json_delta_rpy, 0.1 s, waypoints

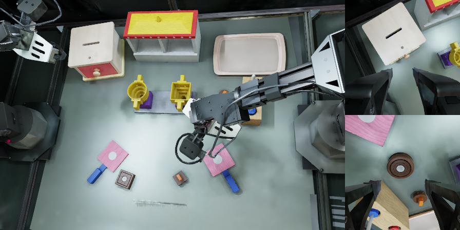R 27 -159 62, 21 -12 -97, 53 85 1, 63. L 164 276 231, 39 -19 -90, -43 -90 0, 32. Camera -241 -192 854, 33 20 -92, 7 -98 -18

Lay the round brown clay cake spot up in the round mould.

{"right": {"position": {"x": -2.0, "y": -0.1, "z": -6.0}, "rotation": {"roll": -0.9, "pitch": 0.0, "yaw": -0.1}, "grip": 0.99}, "left": {"position": {"x": -0.1, "y": 0.2, "z": 0.3}, "rotation": {"roll": 0.3, "pitch": 0.6, "yaw": 0.4}, "grip": 0.50}}
